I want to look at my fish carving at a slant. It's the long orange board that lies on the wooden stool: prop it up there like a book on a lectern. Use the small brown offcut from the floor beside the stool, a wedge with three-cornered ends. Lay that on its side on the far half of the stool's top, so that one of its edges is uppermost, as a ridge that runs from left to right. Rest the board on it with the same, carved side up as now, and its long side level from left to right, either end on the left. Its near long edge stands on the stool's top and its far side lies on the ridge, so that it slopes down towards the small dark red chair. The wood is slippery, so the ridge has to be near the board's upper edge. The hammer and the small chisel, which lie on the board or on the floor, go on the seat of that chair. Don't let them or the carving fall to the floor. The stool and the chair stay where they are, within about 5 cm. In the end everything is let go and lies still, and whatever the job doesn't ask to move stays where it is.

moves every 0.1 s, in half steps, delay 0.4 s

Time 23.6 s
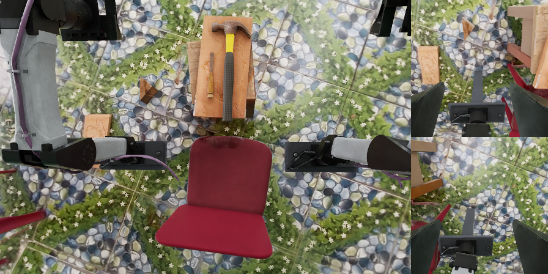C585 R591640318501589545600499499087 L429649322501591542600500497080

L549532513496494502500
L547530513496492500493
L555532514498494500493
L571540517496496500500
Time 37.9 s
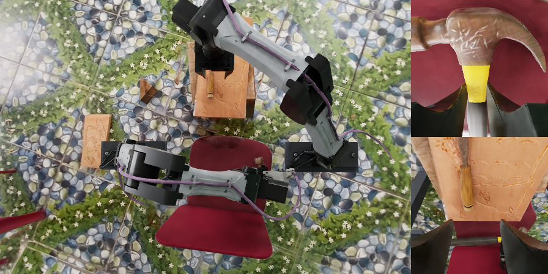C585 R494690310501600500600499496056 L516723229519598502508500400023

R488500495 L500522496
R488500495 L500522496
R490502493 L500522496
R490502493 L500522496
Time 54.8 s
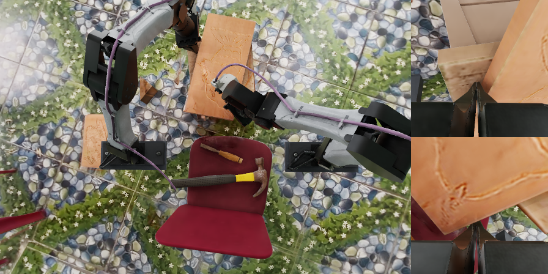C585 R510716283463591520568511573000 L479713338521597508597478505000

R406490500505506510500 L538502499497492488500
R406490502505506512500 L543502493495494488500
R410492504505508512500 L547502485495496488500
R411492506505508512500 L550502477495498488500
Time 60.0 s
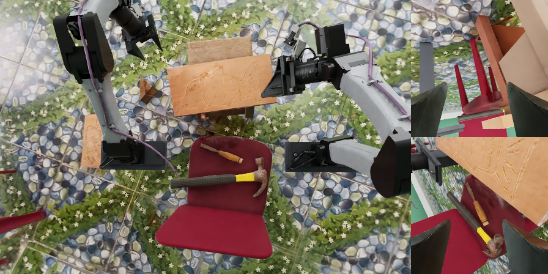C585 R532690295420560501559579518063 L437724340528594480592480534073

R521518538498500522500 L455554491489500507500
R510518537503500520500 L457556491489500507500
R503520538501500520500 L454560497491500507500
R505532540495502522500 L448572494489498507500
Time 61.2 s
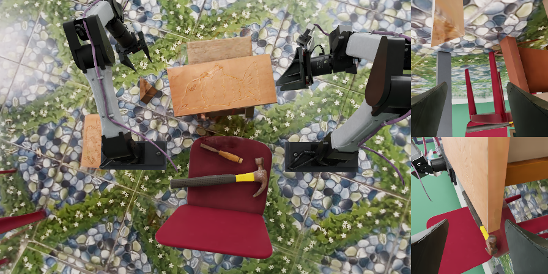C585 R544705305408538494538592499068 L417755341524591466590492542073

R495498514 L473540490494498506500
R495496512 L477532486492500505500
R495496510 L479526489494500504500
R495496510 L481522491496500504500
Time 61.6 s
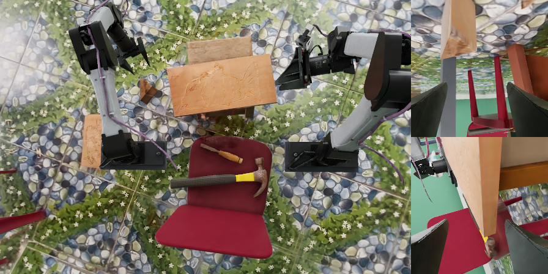C585 R543706306407537495537593500068 L413763340523590462590495543073

R495498510 L481520491496500504500
R495498510 L483518489494500504500
R495498510 L483520489494500504500
R495498510 L485520489494500504500
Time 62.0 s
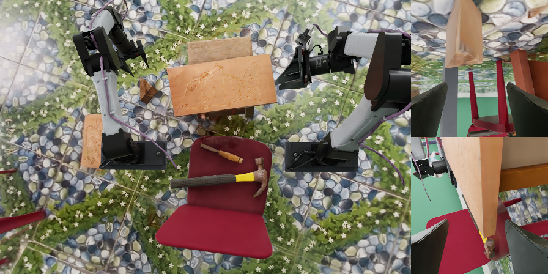C585 R543706307407536495536593500068 L411768339523589460590497544073

R495496510 L487514489
R497496510 L489510491
R497496508 L491504491
R498498506 L491504491
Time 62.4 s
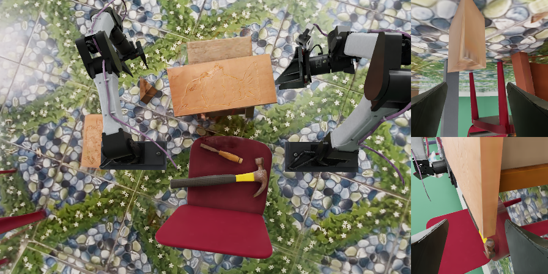C585 R543706307407536495536593500068 L409771339523588459589498545073

R500498506 L491504489
R500498504 L493504489
R500500506 L493504489
R498500506 L491504489
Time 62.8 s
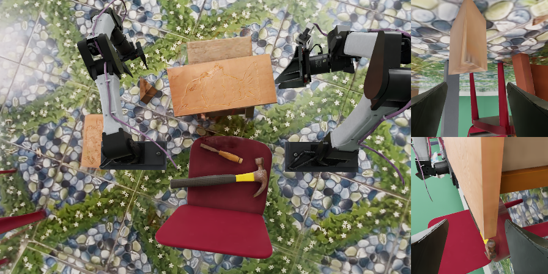C585 R543706307406535496535594500068 L409772339523588459589498545073

R498500506 L491504489
R498498504 L493504489
R500498504 L493504489
R500498504 L491504489
R500498506 L491504489
R498500506 L493504489
R498500506 L493504489
R498498504 L493504489
R500498504 L491504489
R500498504 L493504489
R500498504 L493504489
R498500506 L493504489
R498500506 L493504489
R498498504 L493504489
R500498504 L491504489
R500498504 L493504489
R500500504 L493504489
R498500506 L493514485
R498500504 L493524481
R498498504 L496542470
R500498504 L499558456494502502500
R500498504 L502566444490502501500
R500500504 L504566444490502501500
R498500506 L504566442490502501500
R498500506 L506562442490502501500
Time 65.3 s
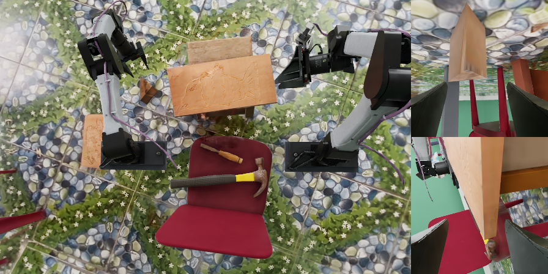C585 R543706307406535496535594500068 L409775340522590461589497545073

R498498504 L506550448490500501500
R500498504 L505542454490500501500
R500498504 L505534462492500501500
R500500504 L504528466494500502500
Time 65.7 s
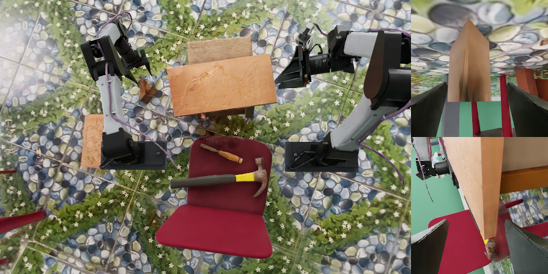C585 R543706307406535496535594500068 L410784336522590461590498544073

R498500506 L502520472494500502460
R498500504 L502510474492500501460
R498498504 L500508476492500501460
R500498504 L502508478494500502462
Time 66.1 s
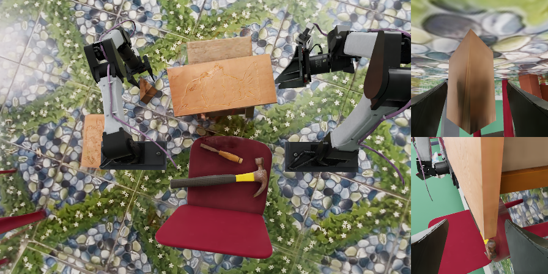C585 R543706307406535496535594500068 L411791331522589460590498544073

R500498504 L502508478494500502462
R500498504 L502508476494500502462
R498500506 L502498478494500502490
R498500506 L502488478492500501490
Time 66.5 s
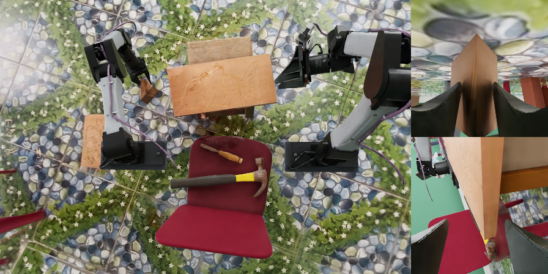C585 R543706307406535496535594500068 L410792331521589460590499544039

R498498504 L503466484496502500490
R500498504 L502444494500506500490
R500498504 L505410512510512499490
R500498504 L503382540522516498490
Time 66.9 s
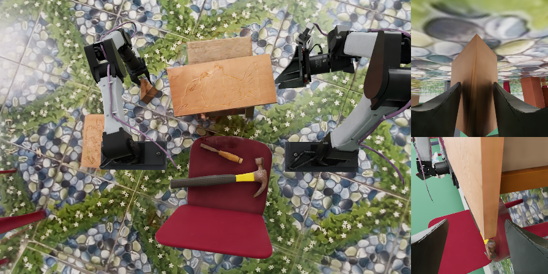C585 R543706307406535496535594500068 L411792330521589460590499544039

R498500506 L510362557534524496490
R498500506 L520358560539530493490
R498498504 L531360546537534488490
R500498504 L536366535535536486490
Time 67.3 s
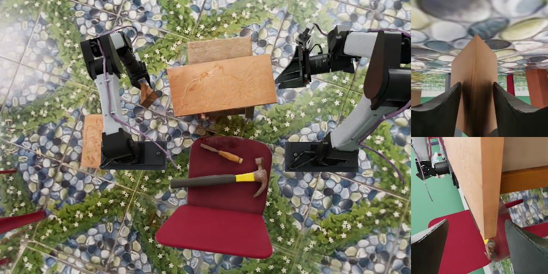C585 R543706307406535496535594500068 L412787325521588457591498542039

R500498504 L536372529535536486490
R500498504 L536372531537536487490
R498500506 L536372535539538487490
R498500506 L538372535541538487490
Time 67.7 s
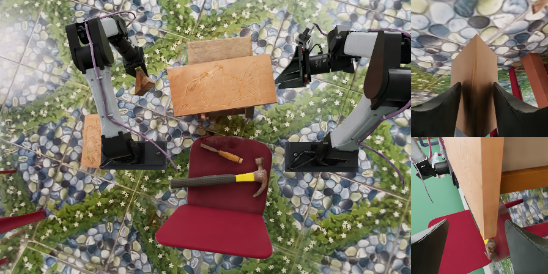C585 R543706307406535496535594500068 L414768334519594473596489527039

R498498504 L538374533541538487490
R500498504 L540376527539538487490
R500498504 L542382525539538487490
R500498504 L544384525539538487490
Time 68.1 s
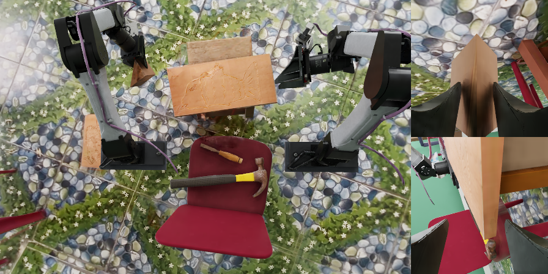C585 R543706307406535496535594500068 L418750339521597487598480507039

R498500506 L547388523539538487490
R498500506 L547388521541540485490
R498498504 L549392515539540485490
R500498504 L551394514541540485490
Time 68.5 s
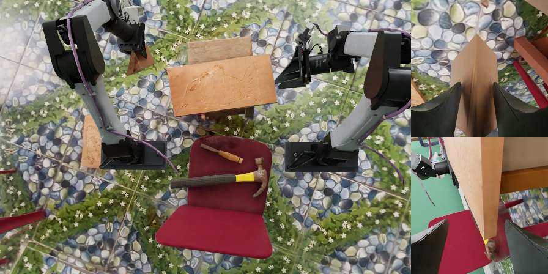C585 R543706307406535496535594500068 L423733344525597501596476485039

R500498504 L555398512539540485490
R500498504 L558402508539540485490
R498500506 L560406508541540485490
R498500506 L562408504541540485490
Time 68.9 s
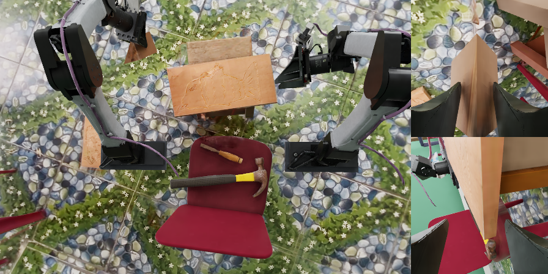C585 R543706307406535496535594500068 L429718349532594514589475463039

R498498504 L566412501541542485490
R500498504 L568418499541542485490
R500498504 L571424495541542485490
R500500504 L573428491539542485490
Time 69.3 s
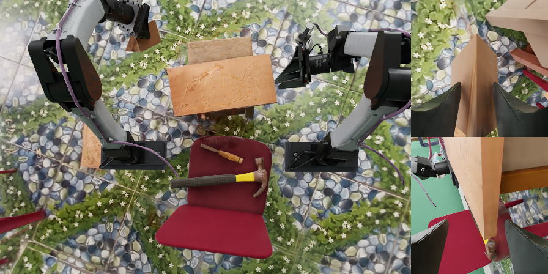C585 R543706307406535496535594500068 L436705352541588524579479442039

R498500506 L577434485539542483490
R498500504 L579438481539542483490
R498498504 L584446474539542483490
R500498504 L588452470539544483490
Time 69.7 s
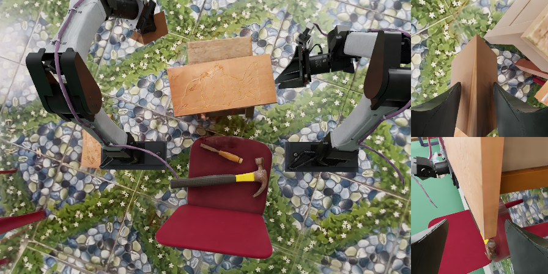C585 R543706307406535496535594500068 L444696354551580531565488425039

R500498504 L593462464537544483490
R500498504 L593468460537544485490
R498500506 L593478454535542484490
R498500506 L594484450535540484490
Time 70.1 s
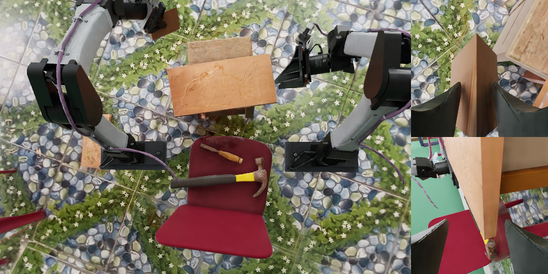C585 R543706307406535496535594500068 L456690353562570535549500413039

R498498504 L571484455525530488490
R500498504 L567492453523528488490
R500498504 L569494457527528488490
R500498504 L569496453525528490490
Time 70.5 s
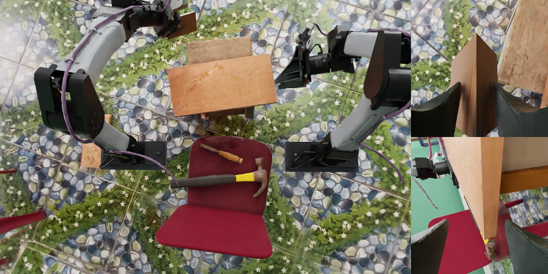C585 R543706307406535496535594500068 L470690351573560533530515406039

R498500504 L564498450519526491490
R498500506 L553498458517522491490
R498498504 L543498463515520491490
R500498504 L537502464513516493490
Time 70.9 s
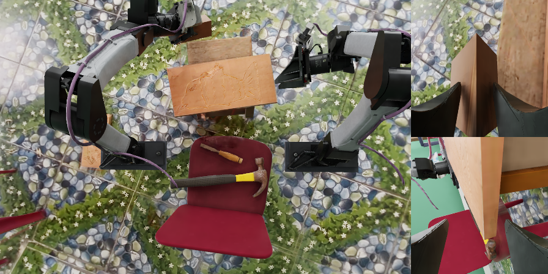C585 R543706307406535496535594500068 L481693346580553530518526405039

R500498504 L528504470508514495490
R500498504 L524508472506512496490
R498500506 L520508473506512496490
R498500506 L520510473504510496490
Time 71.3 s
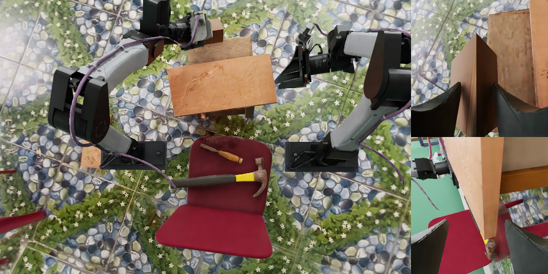C585 R543706307406535496535594500068 L489694343584548526510534406039

R498498504 L518512473504510496490
R500498504 L518512473504510496490
R500498504 L516512475502510498490
R500498504 L512508477500508498490
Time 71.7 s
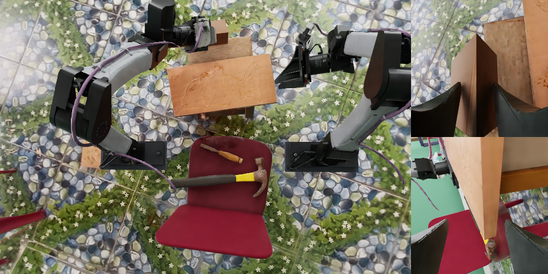C585 R543706307406535496535594500068 L492694341585546525507537407039

R498500504 L507504480502508498490
R498500506 L505500482502506496490
R498498504 L505500482502506496490
R500498504 L505502482500506498490
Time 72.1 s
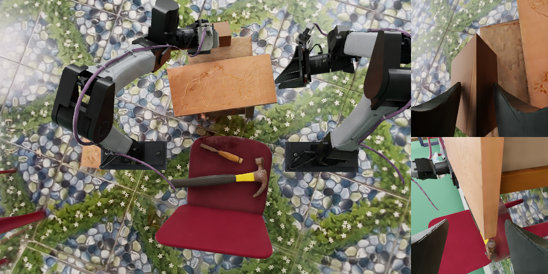C585 R543706307406535496535594500068 L495696340586545523505539408039

R500498504 L503502480500506498490
R500498504 L505502480500506498490
R498500504 L503502482500506498490
R498500506 L505502480500506498490
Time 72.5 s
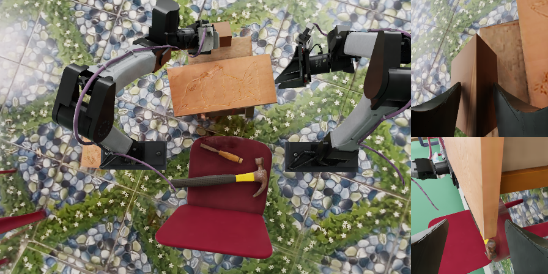C585 R543706307406535496535594500068 L495696340586544523505539408039

R498498504 L505502480500506498490
R500498504 L503502482500506498490
R500498504 L503502482500506498490
R500498504 L503502482500506498490
R498500504 L503502482500506498490
R498500506 L503502480500506498490
R498498504 L503500484
R500498504 L505494490
R500498504 L505492492
R500500504 L504492494
R498500506 L504492494
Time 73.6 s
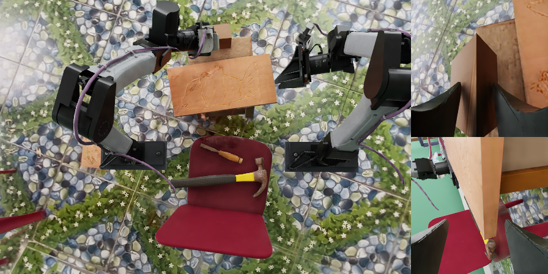C585 R543706307406535496535594500068 L495697338587545522503539408039

R498500504 L504492494
R498498504 L504492494
R500498504 L504492494
R500498504 L502492494
R500498504 L502492498
R498500506 L500490500
R498500506 L500490500
R498498504 L500490500
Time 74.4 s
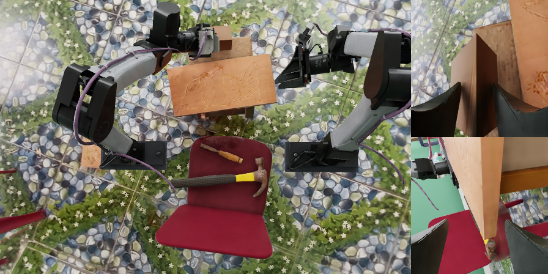C585 R543706307406535496535594500068 L495697338587545521502538408039

R500498504 L502494500
R500498504 L506498498
R500498504 L510506497
R498500504 L513514493
R498500506 L511524493
R498498504 L508534495496496504490
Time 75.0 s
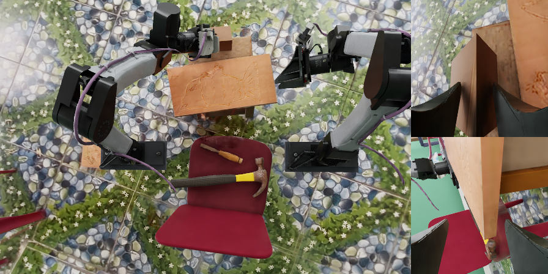C585 R543706307406535496535594500068 L495697337587544521502539408039

R500498504 L504536496494496504490
R500498504 L502532498494494504490
R500498504 L498522502496494504490
R498500504 L496516502496494504490
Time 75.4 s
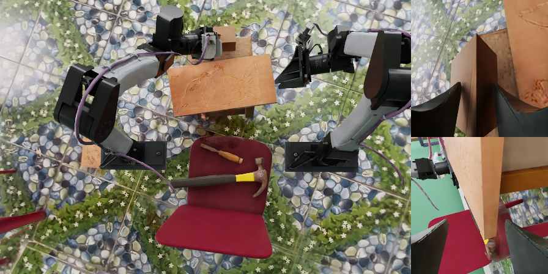C585 R543706307406535496535594500068 L498697336589542520500542409039

R498500506 L496514504496494504490
R498498504 L496514504496494504490
R500498504 L496512504496494504490
R500498504 L496512504496494504490
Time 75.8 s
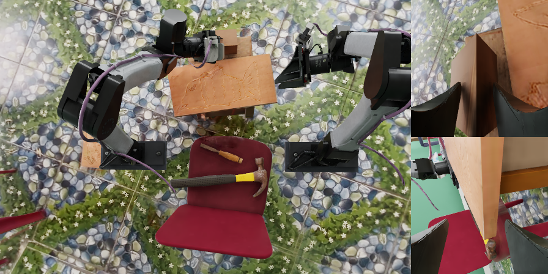C585 R543706307406535496535594500068 L500700335588542519500542409039

R500500504 L494512504496494502490
R498500506 L494512504496494502516
R498500504 L494512504496494502516
R498498504 L494512504494494504515
R500498504 L494516502494494504500
R500498504 L494514502494494504500
R500498504 L494514502494494504500
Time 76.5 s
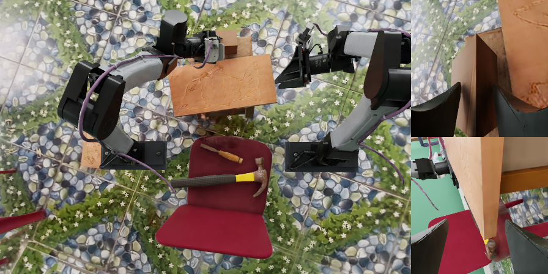C585 R543706307406535496535594500068 L500700335588542520500543410046

R498500506 L494514502494494504500
R498500506 L486506501494494504500
R498498504 L478498498494494504500
R500498504 L464480496492494503500
R500498504 L456458493494494500500
R500498504 L446438492492492495500
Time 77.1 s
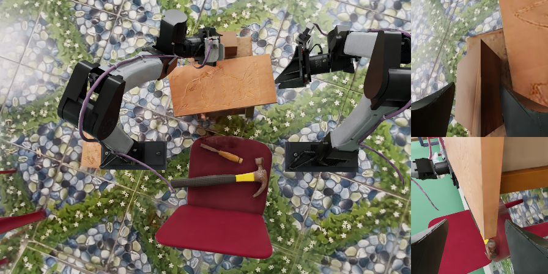C585 R543706307406535496535594500068 L500700335588542520500543410054

R498500506 L441436484486490495500
R498500504 L440446474474488492500
R500498504 L442454470467486490500
R500498504 L442464468459482489500
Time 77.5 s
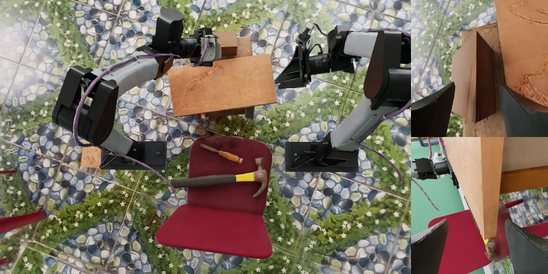C585 R543706307406535496535594500068 L496698333587545519501537407054

R498500504 L444468466457482489500
R498500504 L444470468455480487505
R498498504 L444470470457480487505
R500498504 L444474472457480485505
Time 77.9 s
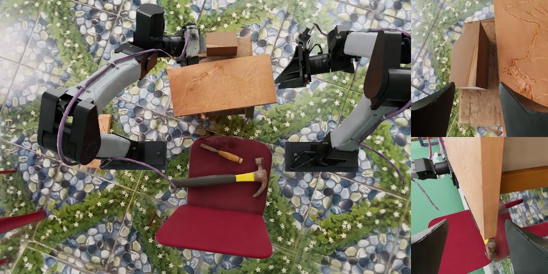C585 R543706307406535496535594500068 L486690329587546518507525403054

R500498504 L444476474459482485500
R500498504 L446480476459482485500
R498500506 L447480480461482485500
R498500504 L449480484465482486500
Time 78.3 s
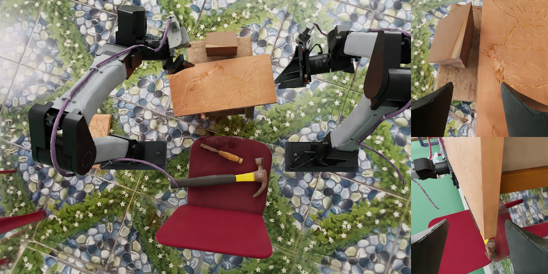C585 R543706307406535496535594500068 L476688323587547515518499402059

R498498504 L449482488467482486500
R500498504 L451490491467482486505
R500498504 L452498495467484486505
R500500504 L454506495467484488500
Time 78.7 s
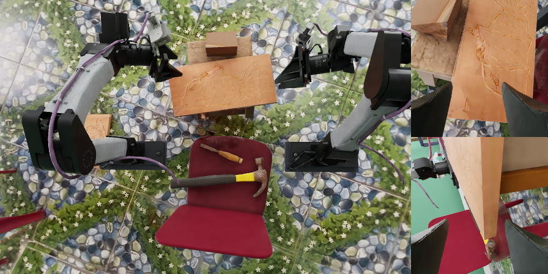C585 R543706307406535496535594500068 L466688316588547512528471409061

R498500506 L456508497469484488500
R498500504 L460512497469484488500
R498498504 L462514497471484488500
R500498504 L464518496469482490500
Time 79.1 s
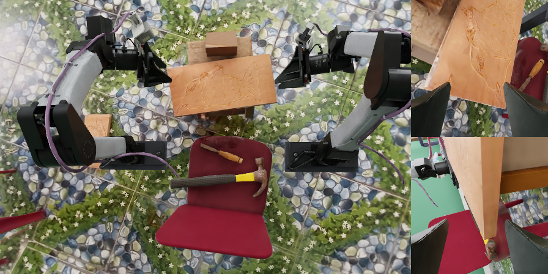C585 R543706307406535496535594500068 L458689311589544510535447423065

R500498504 L466520496467482490500
R500498504 L472524492465482490505
R498500504 L479528491463482489505
R498500506 L487528489459482489500
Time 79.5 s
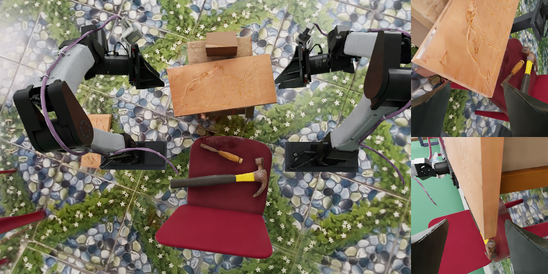C585 R543706307406535496535594500068 L452692307591542509538429441065

R498498504 L493530481453480489500
R500498504 L502530478449480486500
R500498504 L505528478453480489500
R500500504 L505522484459482489500
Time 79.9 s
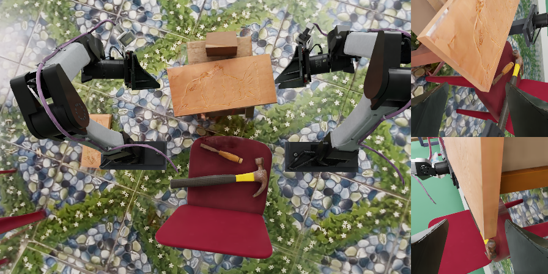C585 R543706307406535496535594500068 L448697306591539510540418458070

R498500504 L505514486464484492500
R498500504 L507512488468484492500
R498498504 L507512488468486492500
R500498504 L507510488471488490500
